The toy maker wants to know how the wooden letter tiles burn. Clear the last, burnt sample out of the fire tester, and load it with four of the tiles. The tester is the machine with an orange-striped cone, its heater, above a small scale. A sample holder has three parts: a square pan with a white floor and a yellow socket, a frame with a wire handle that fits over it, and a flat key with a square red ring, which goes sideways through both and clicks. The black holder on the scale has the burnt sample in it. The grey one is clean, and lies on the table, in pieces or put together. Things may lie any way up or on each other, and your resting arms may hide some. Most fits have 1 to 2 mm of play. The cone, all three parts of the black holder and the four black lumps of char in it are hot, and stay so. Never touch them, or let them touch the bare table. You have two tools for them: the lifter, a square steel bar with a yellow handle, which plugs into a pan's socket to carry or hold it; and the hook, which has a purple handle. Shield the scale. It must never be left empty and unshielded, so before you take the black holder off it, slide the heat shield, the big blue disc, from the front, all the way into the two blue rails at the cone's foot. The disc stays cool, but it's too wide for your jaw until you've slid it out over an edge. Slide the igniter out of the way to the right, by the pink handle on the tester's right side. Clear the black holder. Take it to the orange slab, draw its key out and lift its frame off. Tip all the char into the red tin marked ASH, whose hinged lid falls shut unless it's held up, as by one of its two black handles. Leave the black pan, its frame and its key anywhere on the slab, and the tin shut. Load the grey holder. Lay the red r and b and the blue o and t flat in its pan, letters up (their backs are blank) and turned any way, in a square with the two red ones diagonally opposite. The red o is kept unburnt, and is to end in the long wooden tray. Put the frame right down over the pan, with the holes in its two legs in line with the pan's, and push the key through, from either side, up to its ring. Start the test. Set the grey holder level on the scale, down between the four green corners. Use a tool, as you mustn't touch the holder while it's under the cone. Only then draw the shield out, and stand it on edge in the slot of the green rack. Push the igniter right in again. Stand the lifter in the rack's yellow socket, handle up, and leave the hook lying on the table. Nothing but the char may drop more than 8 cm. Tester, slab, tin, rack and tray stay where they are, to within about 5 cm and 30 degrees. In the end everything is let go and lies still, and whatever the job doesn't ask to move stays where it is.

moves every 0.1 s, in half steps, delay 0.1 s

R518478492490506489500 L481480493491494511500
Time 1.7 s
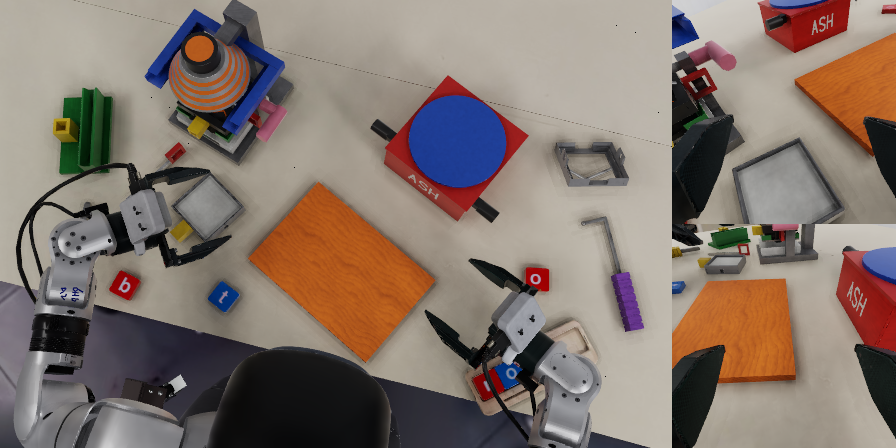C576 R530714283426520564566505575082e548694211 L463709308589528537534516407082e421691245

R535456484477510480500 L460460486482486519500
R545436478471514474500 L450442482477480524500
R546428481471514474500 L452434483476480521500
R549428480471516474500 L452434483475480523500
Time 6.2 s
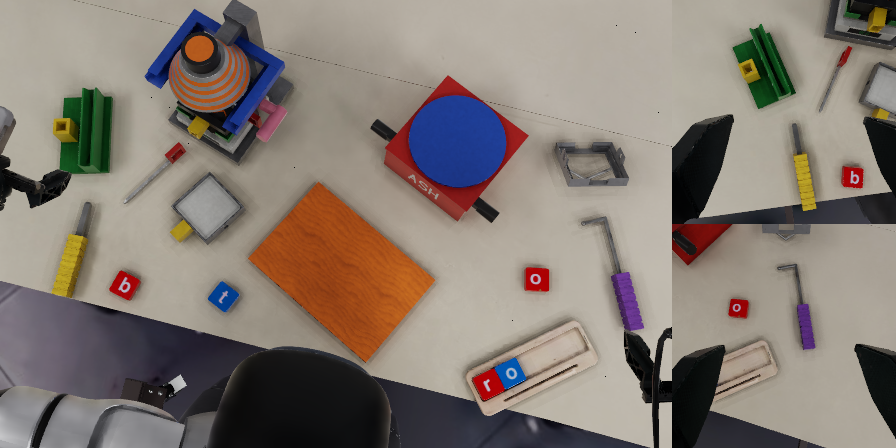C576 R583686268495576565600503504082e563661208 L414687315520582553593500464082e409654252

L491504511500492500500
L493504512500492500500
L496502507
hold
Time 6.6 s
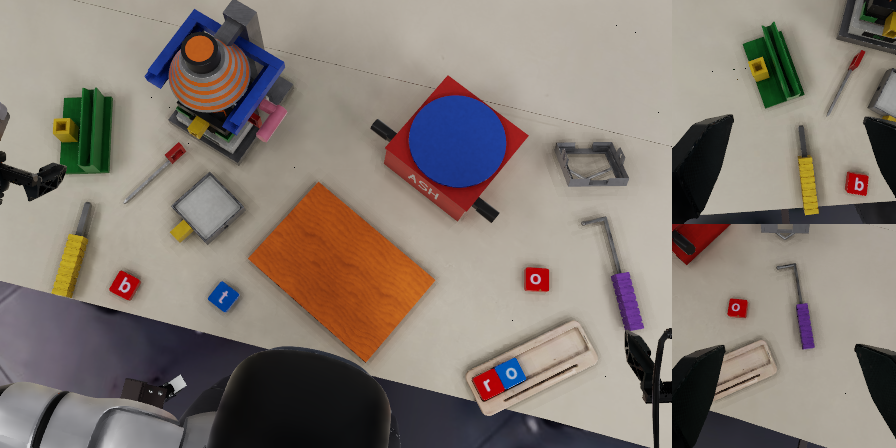C576 R584686268495576565600503504082e563662208 L412688317517582554595500470082e410653254

hold
L504498500
L503498502
L503498502
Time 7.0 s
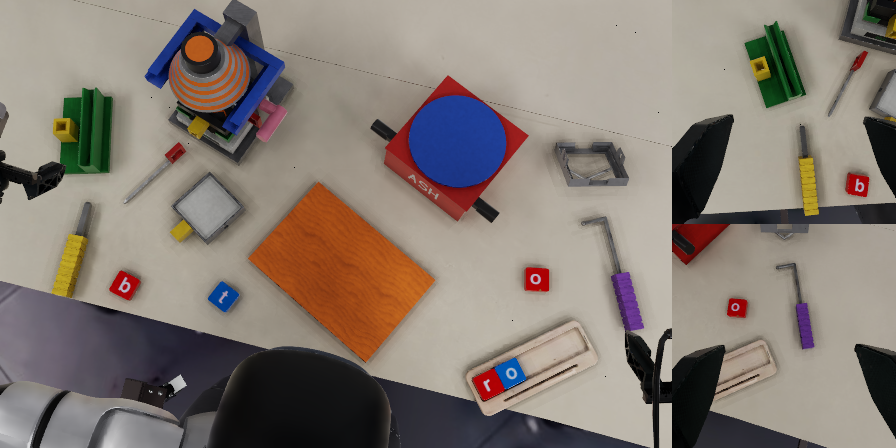C576 R584686268495576565600503503082e563662208 L411688317516583554596500470082e410653254

L503498502
hold
hold
hold
R489506526502500501460 L516502500507506504460
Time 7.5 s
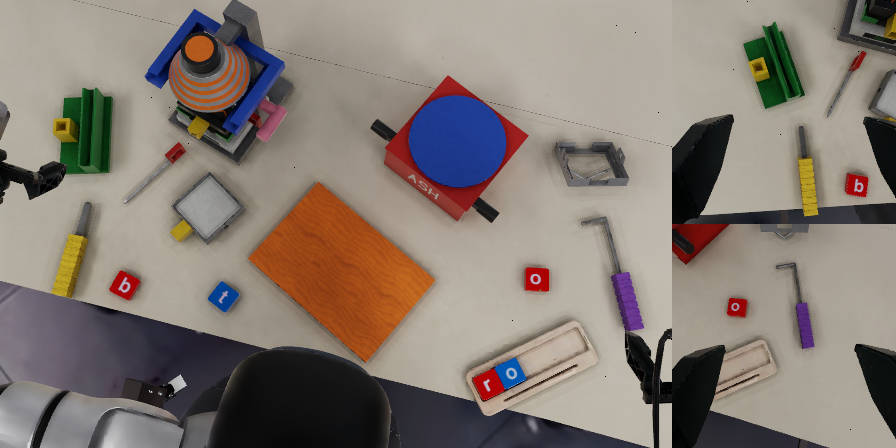C576 R584686267495576565600503503082e563662208 L412688317517583554595500470082e410654254

R476514553504498500460 L532506500514512508460
R460522572505496503460 L545506499518516508460
R466522550499496502460 L532498500516512509474
R465524547499496502463 L531500499516512509486
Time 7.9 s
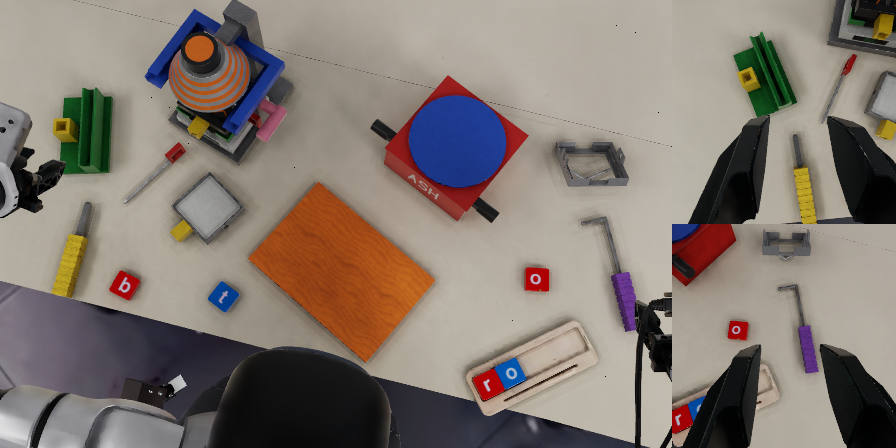C576 R581687277496573568600502503029e564664213 L417689317518579558593505464031e409658252

R466526554500496500480 L534504497517514510500
R456522571504494500500 L541508497519516511500
R468526546 L531502499516512509500
R466528545499498502500 L531504499513512510500e498510487
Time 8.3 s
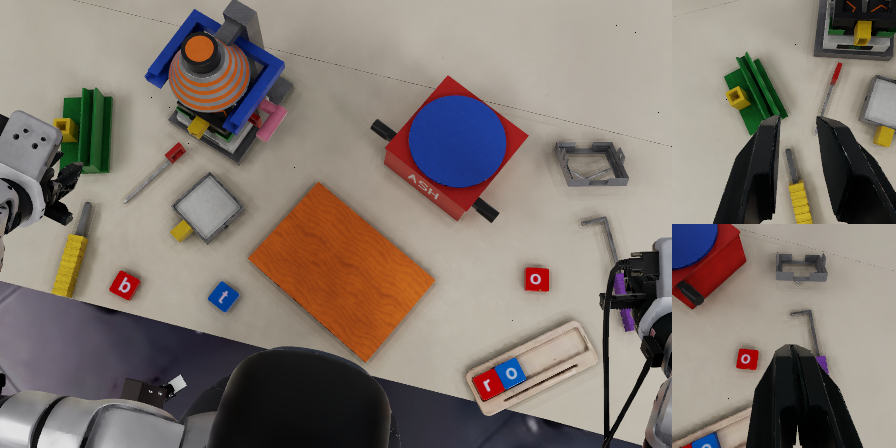C576 R576690287496571571600502505000e565667220 L423690316519574565589514457022e409664250

R468526555502498501500e501510538 L534508497516514509500e497512485
R458522571506496501500e498512550 L546510497518518508500
R473520547 L535504500517514507500
R471516550503498502500 L535504500516514509500
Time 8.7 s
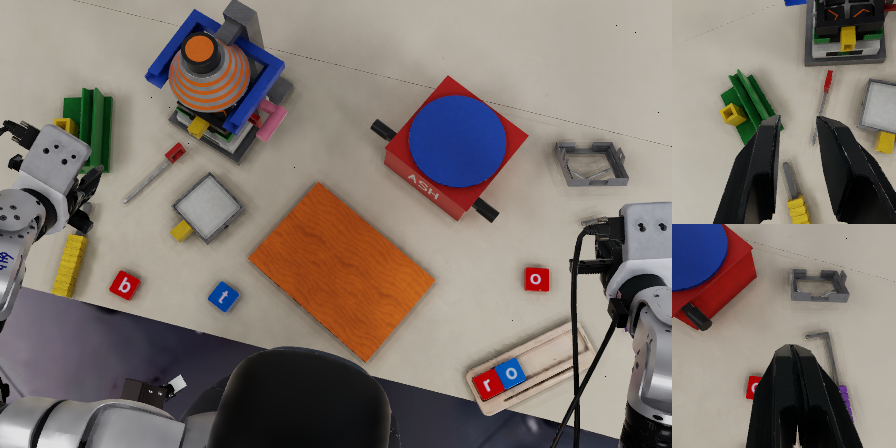C576 R570694297495570572600502505000e565670227 L429691316520569570585524452022e409666248

R467516560504498500500 L536510498516514509500
R461514574509496501500 L543512498517516510500
R476514549 L528508500516512509500
R480512551505498496500 L529508498516512509500
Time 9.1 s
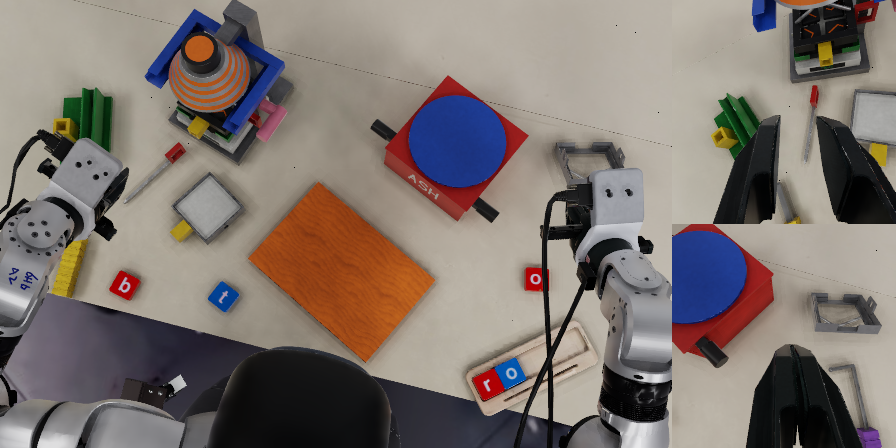C576 R564698307492567574600504507000e563674236 L436692316524563574579532447022e409669247

R472510563506498497500 L533510499517514510500
R464510576510498499500 L542512499519516511500
R478508552506498497500 L529508498514512511500
R478508552506498497500 L532510498516512509500
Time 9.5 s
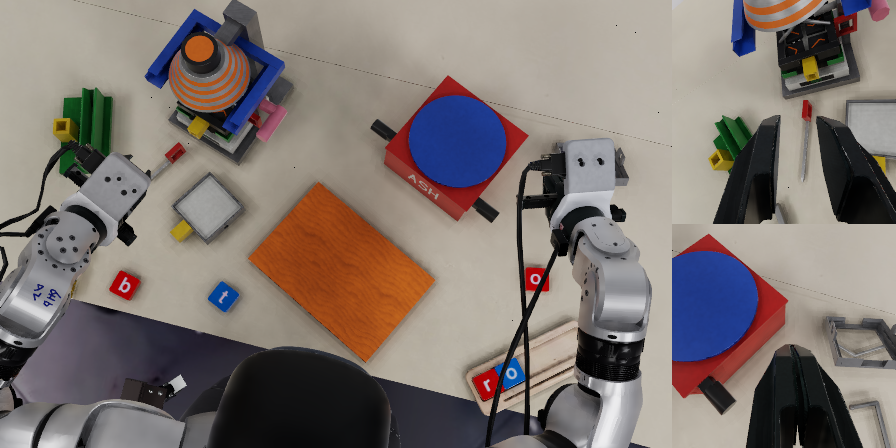C576 R559701317492565575600504508000e559677244 L442693316527557577573541444022e409671246

R472510563509496496500 L538508499519514511500
R465510575511496497500 L545510499521516512500
R478524561508498495500 L555512497524522514500
R487536550505498496500 L565514496529526515500
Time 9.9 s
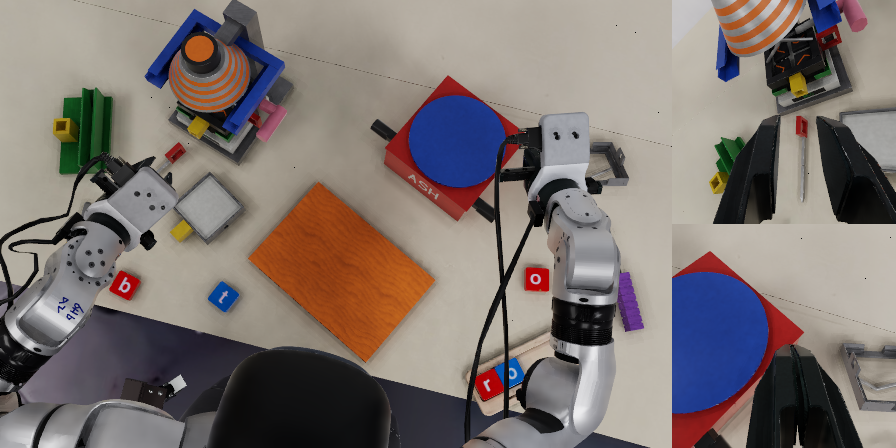C576 R555705327492563577600503508000e555678250 L449694316530551581565551443022e410673246

R493522531505498496500 L572514496532528517500
R496500519506496497500 L576514494534528518500
R493484512506496497500 L577516492534528518500
R489484510505496499500 L575518491531528518500
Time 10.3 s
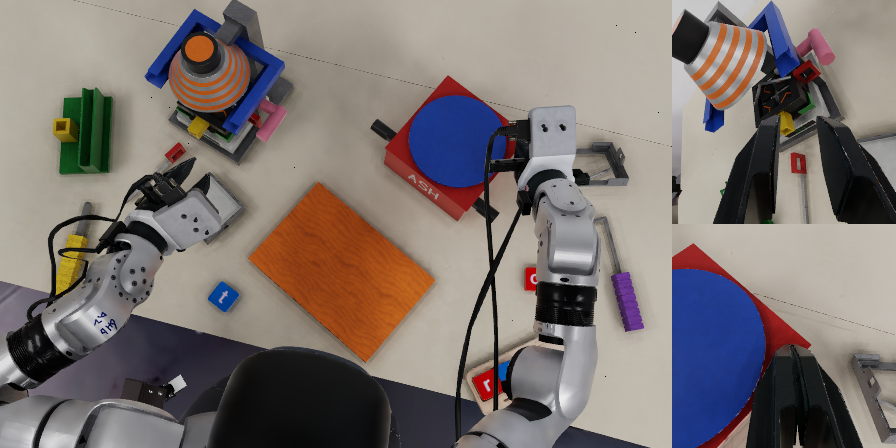C576 R555711331493563578600502507000e552679253 L460696316538539584550568446022e411675249

R490484508 L575518491529530517500
R490484508 L573520490529528517500
R490484508 L574520488531528518500
R491488507 L576520489531528518500
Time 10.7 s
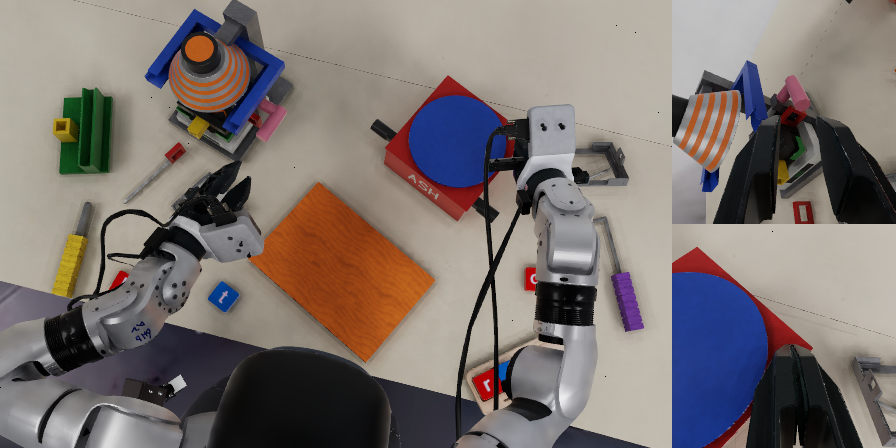C576 R554711331493562578600502508000e552679254 L473699316549528583534581453022e415678255

R495492504 L574520488531530518500
R499496502 L575520486531530518500
L578518486531530518500
L578516486532530517500
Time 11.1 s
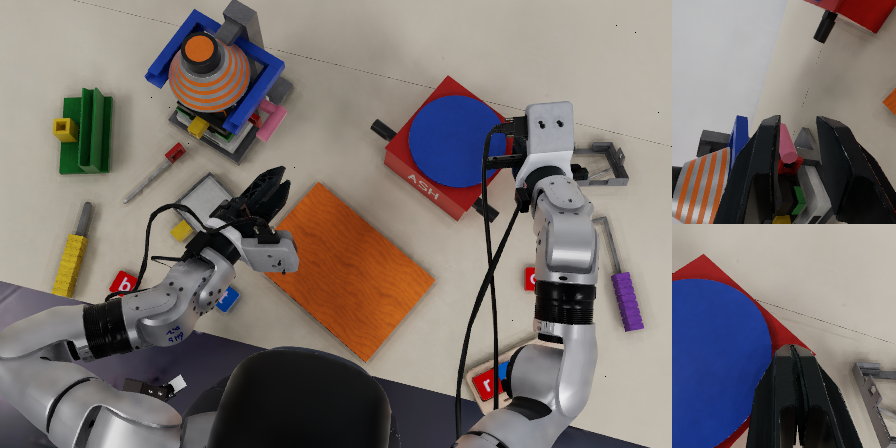C576 R554709332492561579600501509000e552679254 L485702315559519578517592465022e420682261

L577516487534530518500
L577516487534530518500
L574514488530528516500
L565514487526526515500
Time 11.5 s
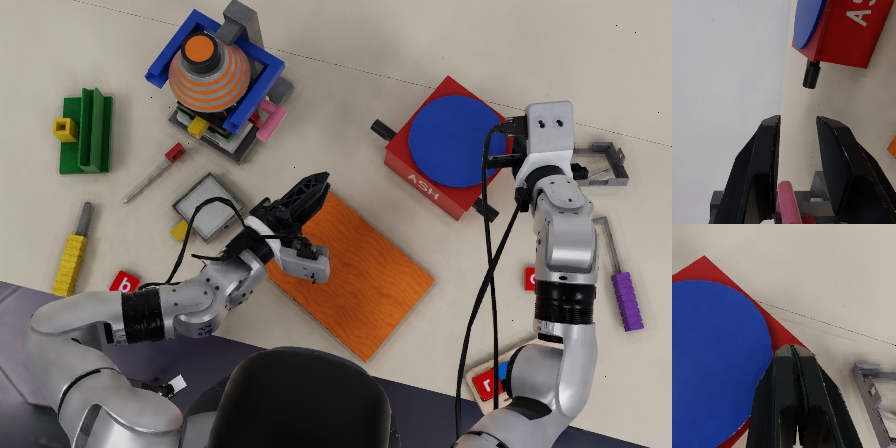C576 R554709332492561579600501509000e552679254 L498705314570512571503598481022e427685266

L555510489522522510500
L544512493515516506500
L536512498508510502500
L531508499504506500500
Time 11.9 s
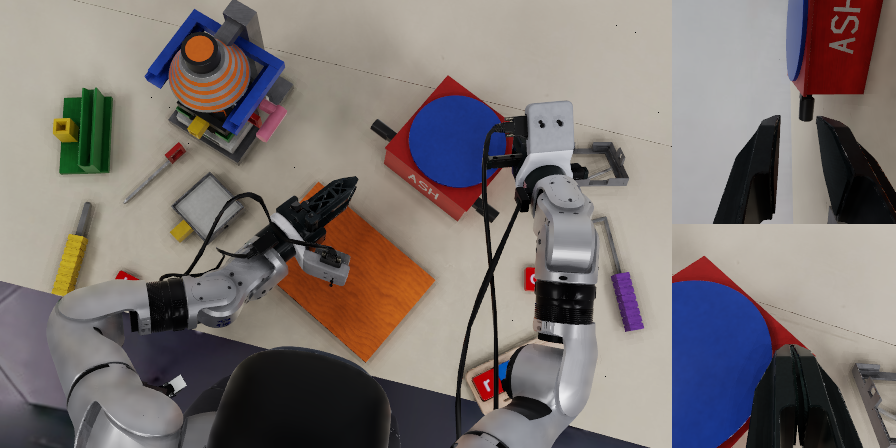C576 R554709332492561579600501509000e552679254 L505708314576510565494599491022e433687269

L527504497505506499500
L524502498505506499500
L524502498505506499500
L527502497504506498500
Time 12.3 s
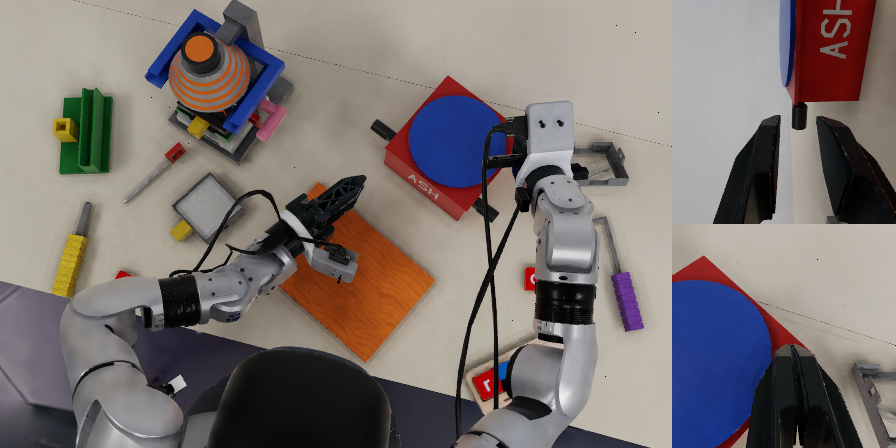C576 R554709332492561579600501509000e552679254 L508710316576510564493600493022e436688270

L525500496504506498500
L522496494504506498500
L517494491504506498500
L515490490502506497500
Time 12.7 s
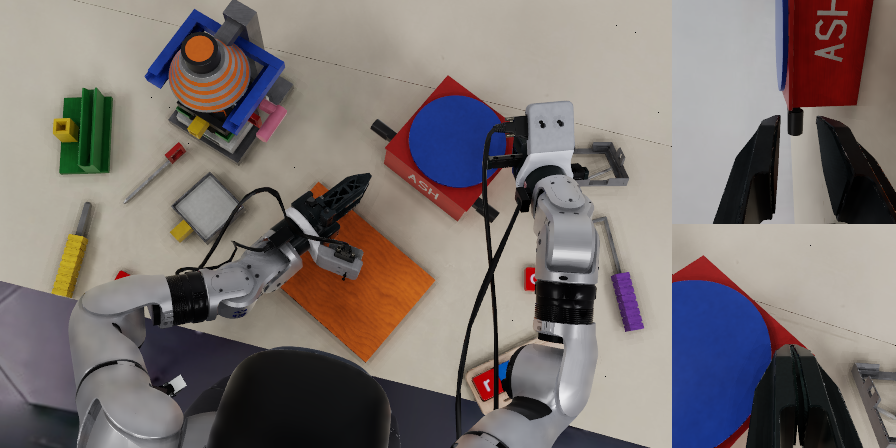C576 R554709332492561579600501509000e552679254 L509712317576510564493600494022e437689270

L516490489502506497500
L515490490
L517490491
L514490492
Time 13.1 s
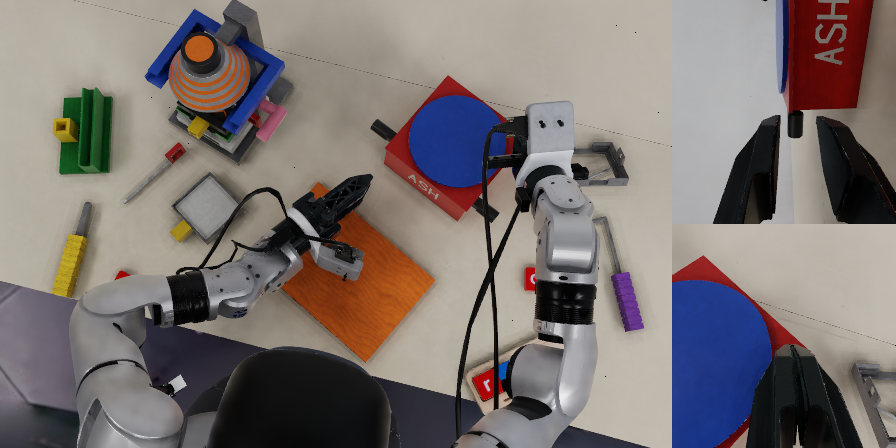C576 R554709332492561579600501509000e552679254 L510712316577509563493600494022e438689270

L508494495
L505498496
hold
hold
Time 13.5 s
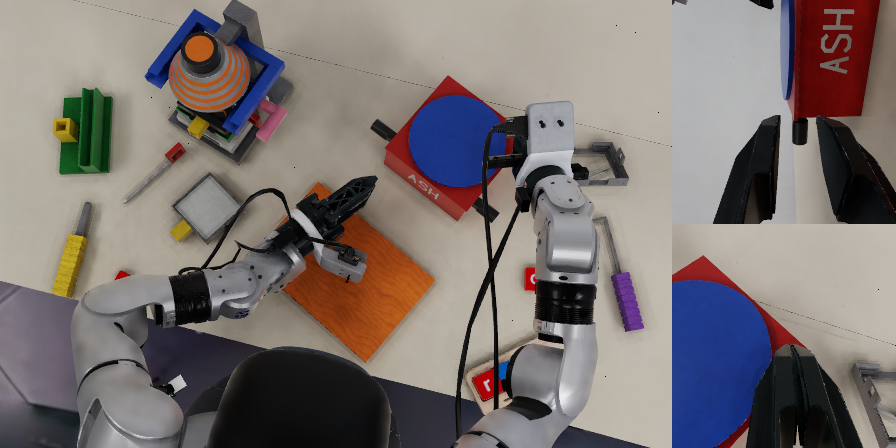C576 R554709332492561579600501509000e552679254 L511711315578508562494600495022e438689271

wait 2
R497510501499500502500
R496520500496500502500
R487520499
R476516497
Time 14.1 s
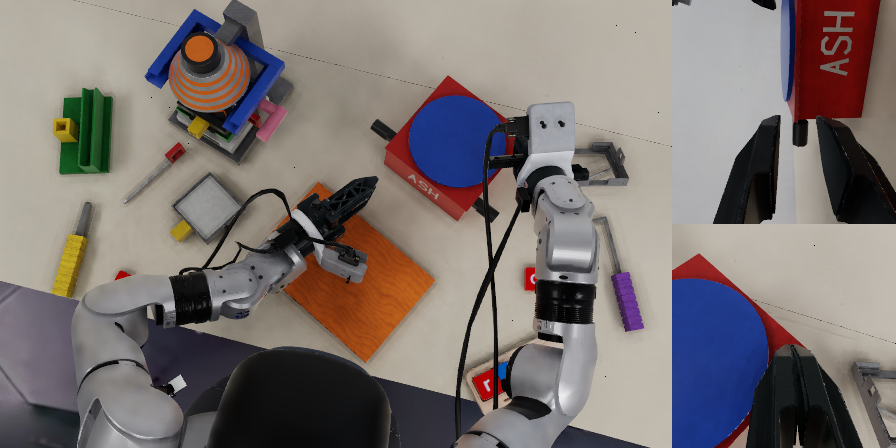C576 R554710332492562578600502508000e552679254 L511711315578508562494600495022e438689271

R472510497
R468506495
R465504496
R462504494
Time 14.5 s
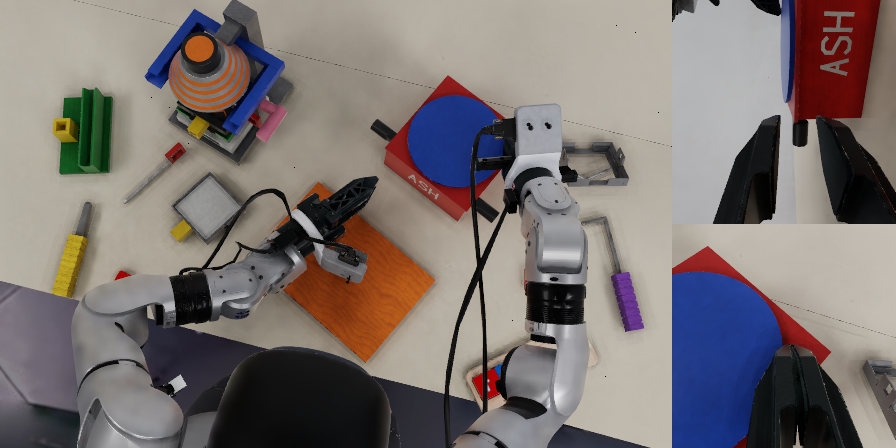C576 R551712332494562578600500508000e551681254 L511711315578508562494600495022e438689271

R461506496
R462506494
R464506495
R465506493
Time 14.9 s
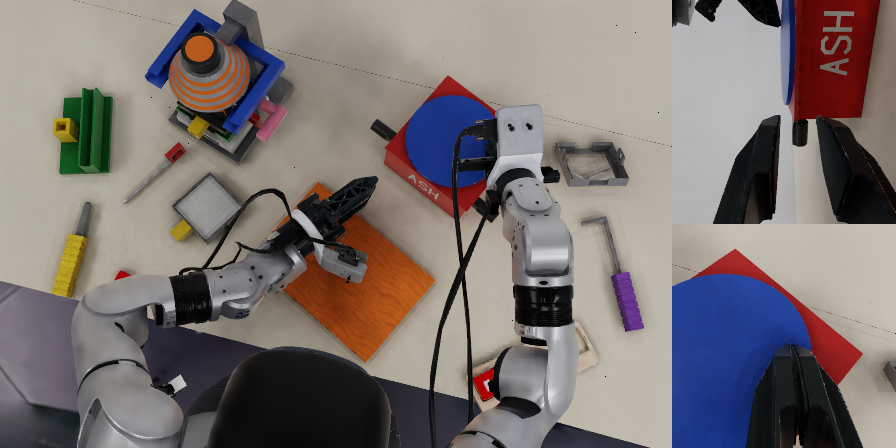C576 R545711332493562578600501508000e549683254 L511711315578508562494600495022e438689271

R473506495
R484506495
R495502497
R502498497
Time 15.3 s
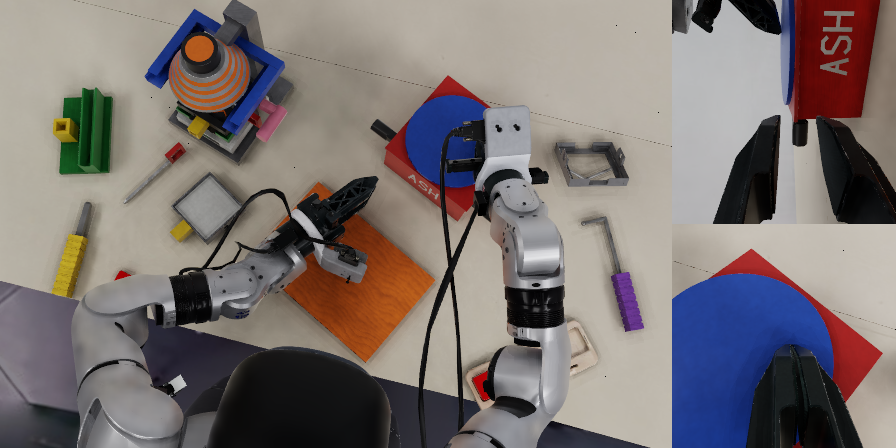C576 R543711331493562578600501508000e549684254 L511711315578508562494600495022e438689271

R505484499
R510470499
R504478500
R499494497
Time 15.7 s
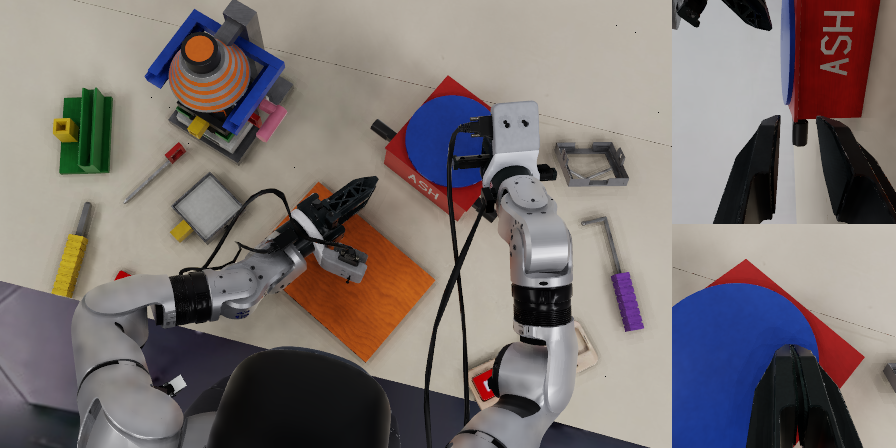C576 R544708331493562578600500508000e549682255 L511711315578508562494600495022e438689271

R494502499
R497500498
R497502498
R496500500
hold
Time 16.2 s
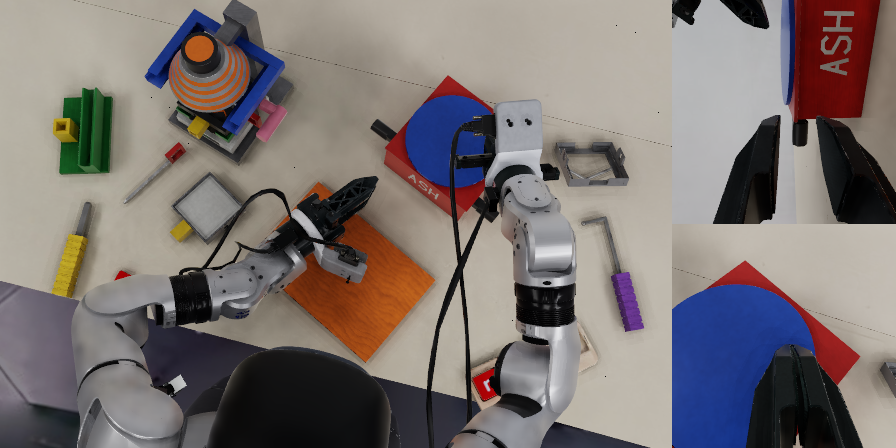C576 R545708331493562578600501508000e550681255 L511711315578508562494600495022e438689271

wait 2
R515502502
R530504504
R535504504
R533508503
R528510503
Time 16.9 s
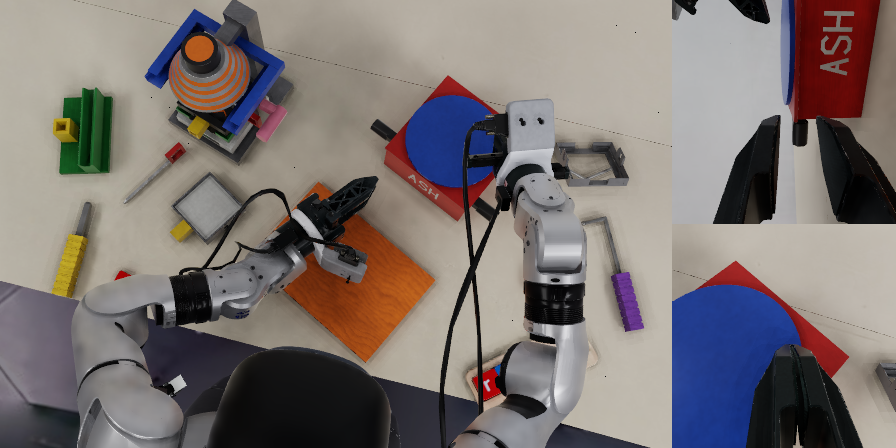C576 R548708331490562578600504509000e551680254 L511711315578508562494600495022e438689271

R528510503
R521506503
R515510502
R509512501
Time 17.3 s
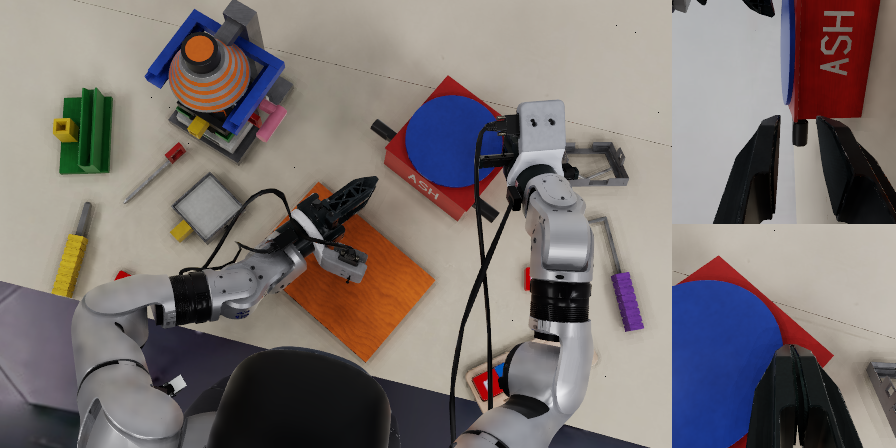C576 R551710332490562578599504509000e551679254 L511711315578508562494600495022e438689271

R507514500
R504518498
R501520498
R501514498
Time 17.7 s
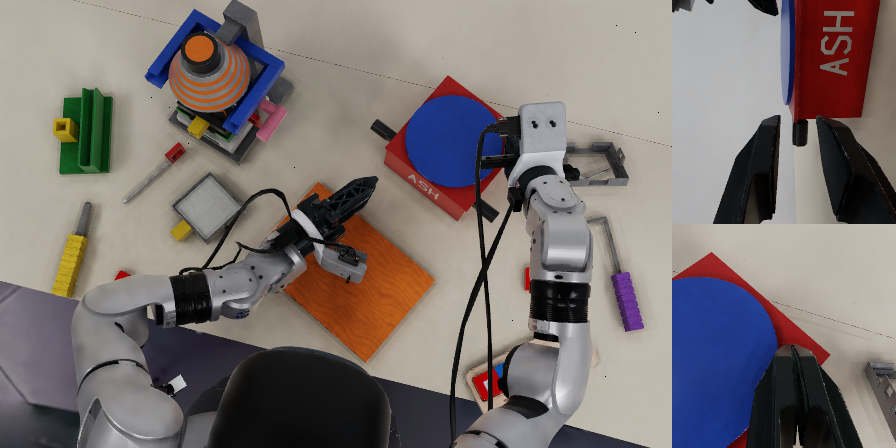C576 R551711332491562578600503509000e551680254 L511711315578508562494600495022e438689271

R504510498
R504508498
R504508498
R504506498
R504506498
R501506498
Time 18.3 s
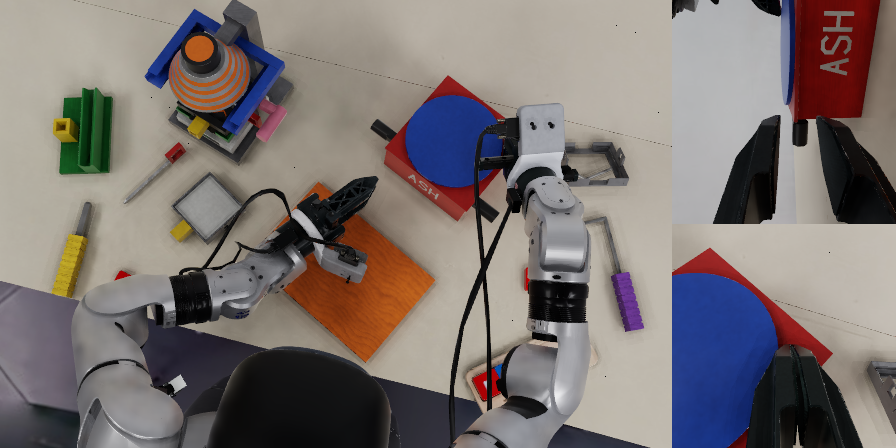C576 R551712332491562578600503509000e551680254 L511711315578508562494600495022e438689271

hold
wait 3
R494502499
R488502497
R479502497
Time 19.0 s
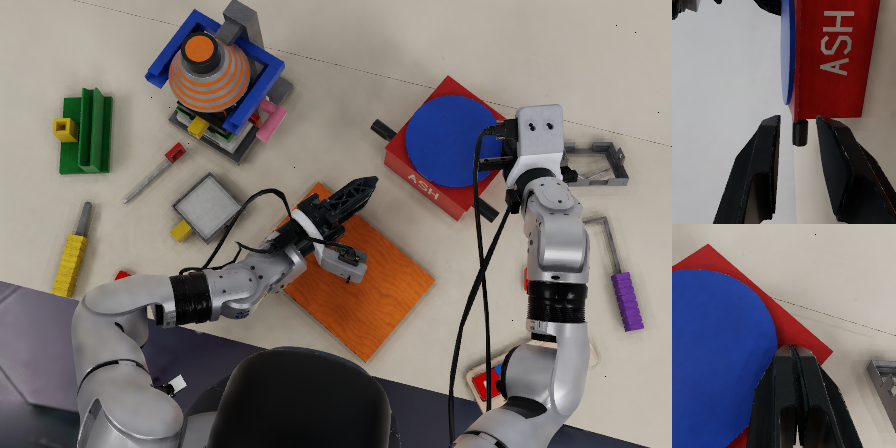C576 R551712332492562578600502509000e551681254 L511711315578508562494600495022e438689271

R474502496
R470502496
R468502495
R469502493
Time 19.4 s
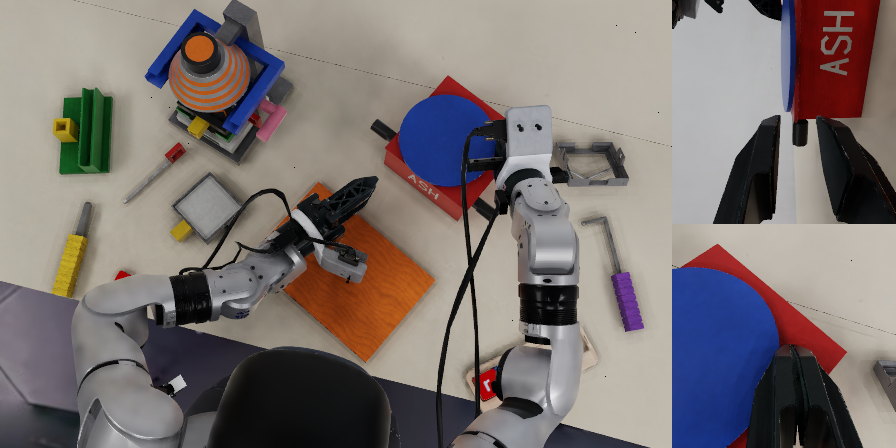C576 R549712332494562578600500508000e550682254 L511711315578508562494600495022e438689271

R473502495
R477502496
R477502496
R477502496
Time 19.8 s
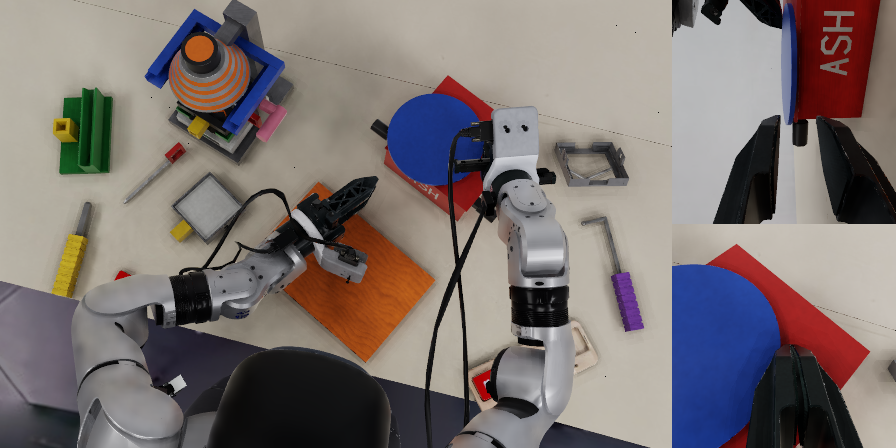C576 R545712332494562578600500508000e549684254 L511711315578508562494600495022e438689271

R477502496
R483502497
R489502496
R490502497
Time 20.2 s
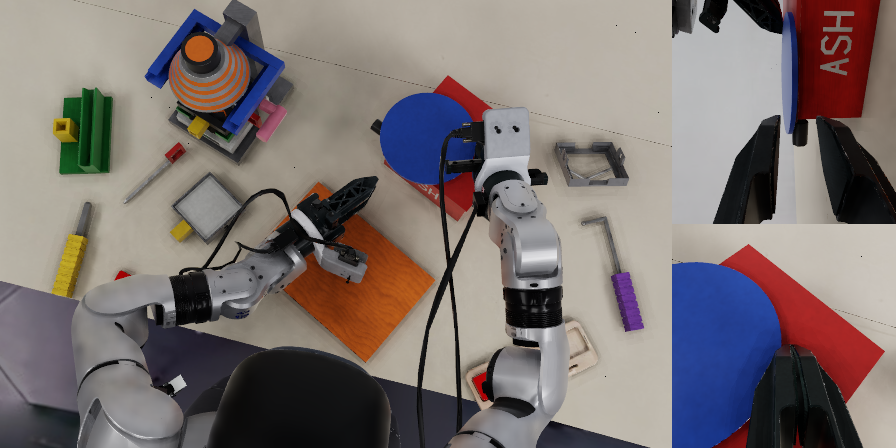C576 R543712331494562578600500508000e548684254 L511711315578508562494600495022e438689271

R492502498
R494502499
R494502499
R494502499
R495502497
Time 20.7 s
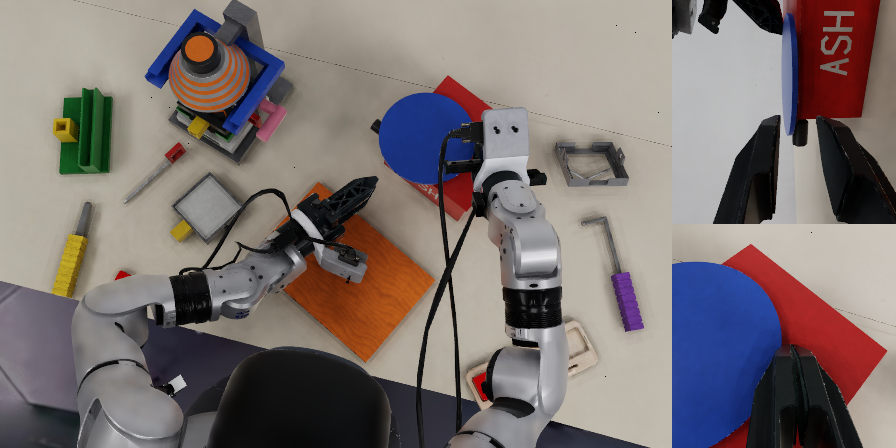C576 R542712331493562578600501508000e548685254 L511711315578508562494600495022e438689271

R497502498
hold
hold
hold
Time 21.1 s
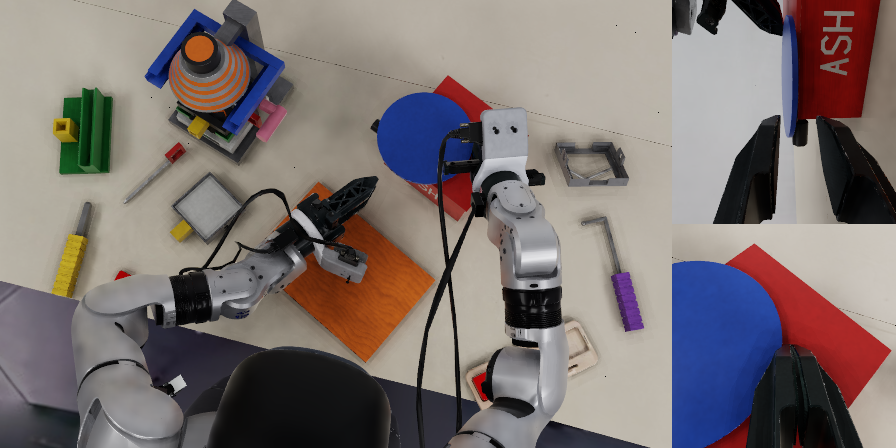C576 R542712331492562578600501508000e548685254 L511711315578508562494600495022e439689271

R506492497 L510500511500492500500
R512480495 L518500520500486500500
R513464482 L519502527502486501500
R514446476 L511502529502488504500
R511440462506502497500 L511504525501494503500
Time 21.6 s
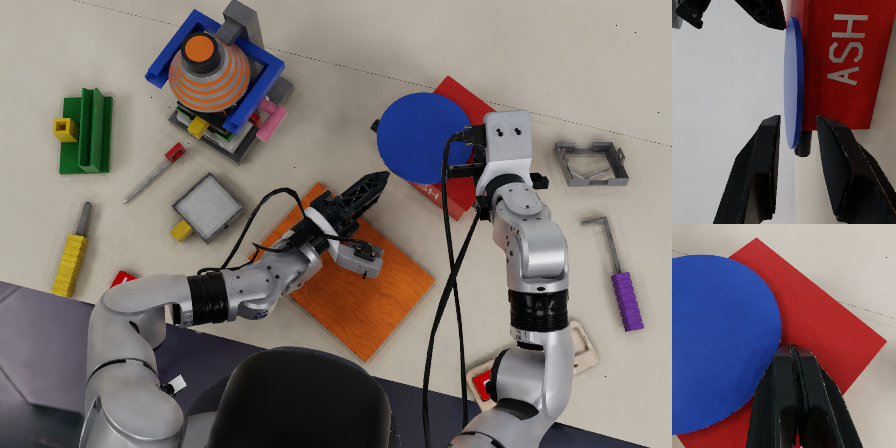C576 R542710329491564576599503510000e549684253 L515711318575507566495600495022e443690271

R511450451 L512504519
R508466463 L506504513
R509468468 L506504510
R512474468 L507502511
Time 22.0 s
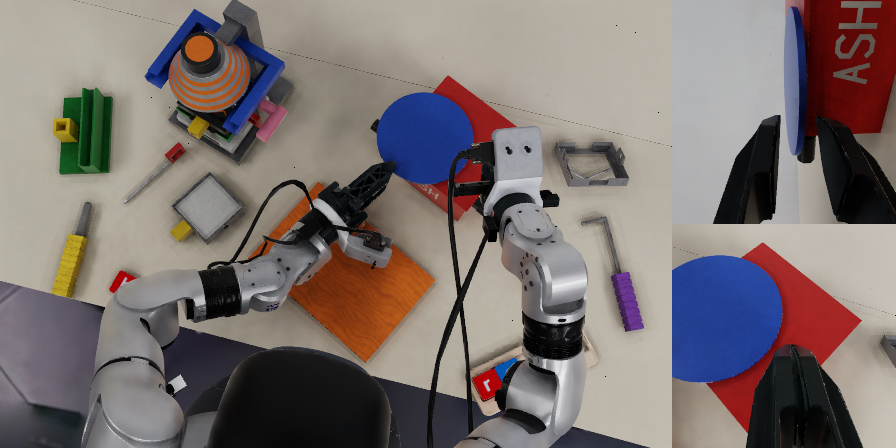C576 R543704321491563577599503510000e552685249 L517711321574507567494600496022e446690272

R511476465 L508502510
R511476474e520492477 L507502509
R511482486e519488483 L504500505
R506490497
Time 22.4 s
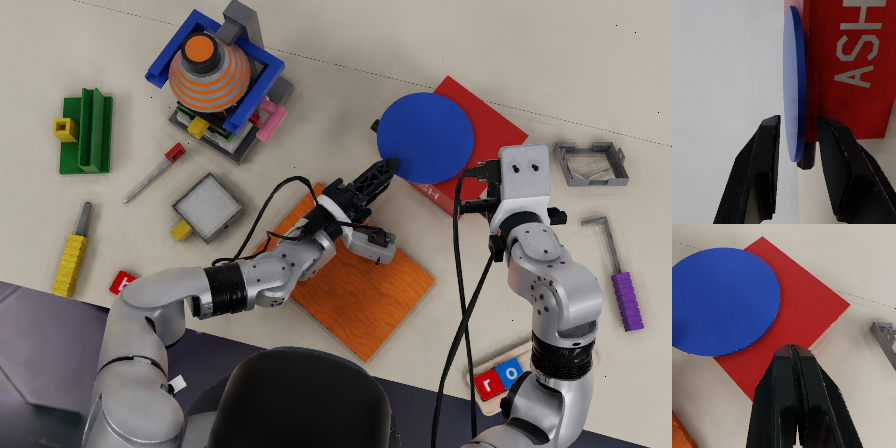C576 R544701316492563577600501509000e553686246 L518711322574508567493600496022e448690273

R501494503
R506496501
R508496502 L501500503498498499478
R508494502 L499500502498500499478
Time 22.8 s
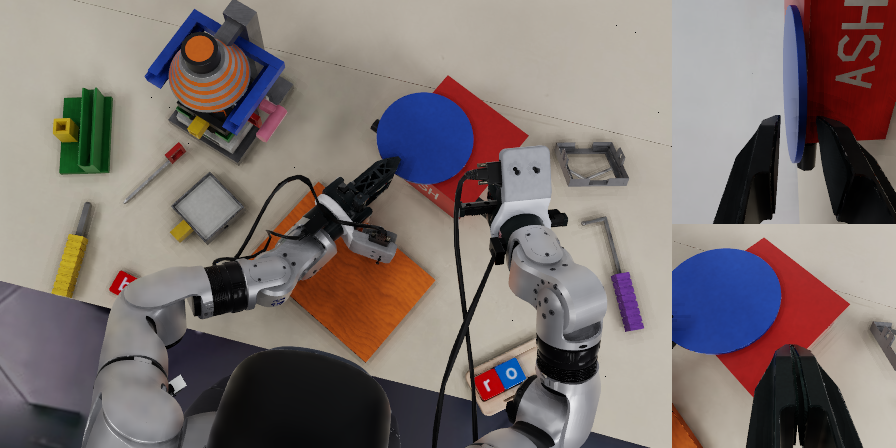C576 R543701315491563578600502510000e554685245 L518711322573508567494600496015e448690273

R506494501 L499500502500500500491
R504496500 L497506501
R503496502 L497506501
L498506499
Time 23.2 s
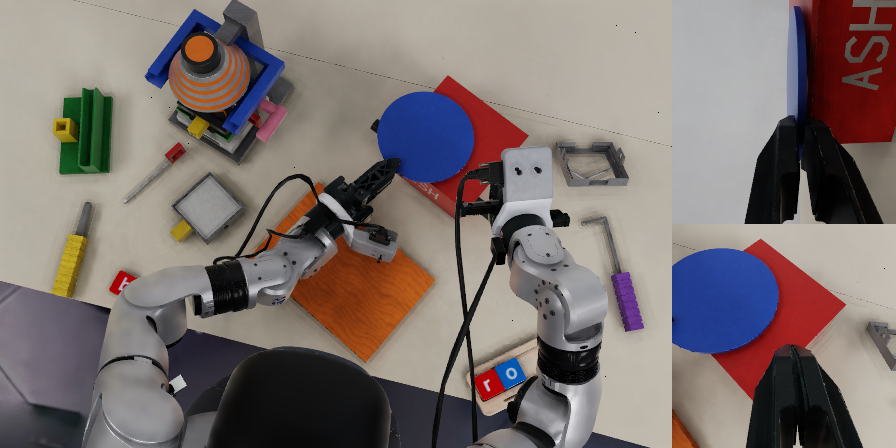C576 R544700315492562578600502509000e554685245 L519710322574506567495600496005e448690273

L498496499501500498496
L498490499505500496496
L498486499506500494496
L499480497507500492496
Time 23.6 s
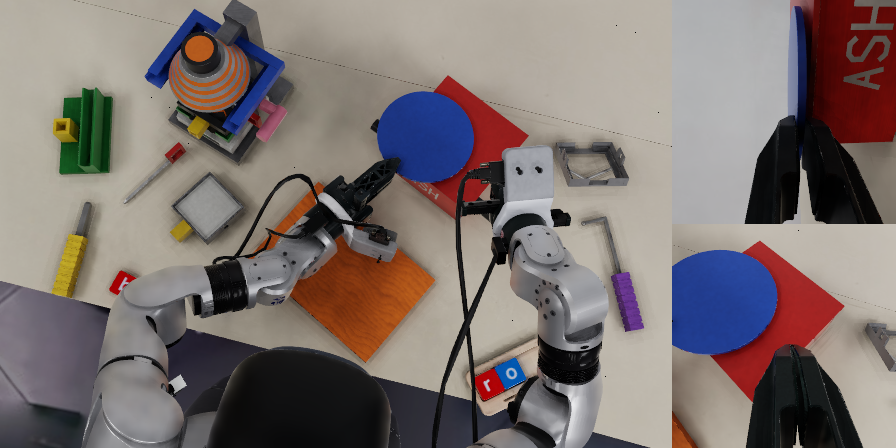C576 R544700316492562578600501509000e555684245 L519710322574506567495600497004e448690273

Re512488491 L499478497507500492496
Re515486490 L500474500508500491496
R494504499 L503476499508500491496
R491504499 L503482499507500492496
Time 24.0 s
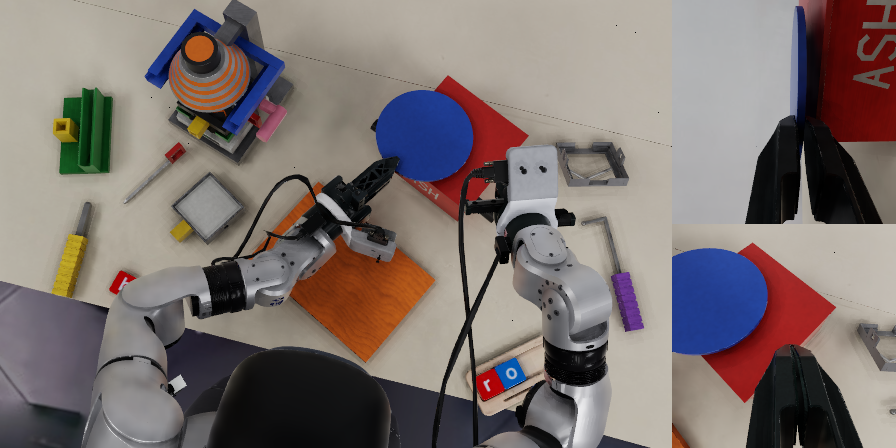C576 R545700316494562578600500508000e556683244 L518708322573503568498600498004e448690273

L503486499506500494496
L503486499505502496496
L503488499
L501488498
